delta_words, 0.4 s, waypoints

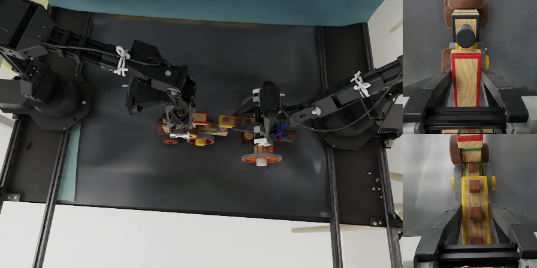R 104 673 229, -84 55 2, 2 1 100, 31. L -42 648 231, 0 100 0, 5 0 100, 30. Camera 811, 1 96 27, 100 -1 0

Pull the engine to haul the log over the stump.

R right 1 down 4 near 2 ccw 1 tipright 3 close 31 L down 2 away 2 tipaway 0 close 30
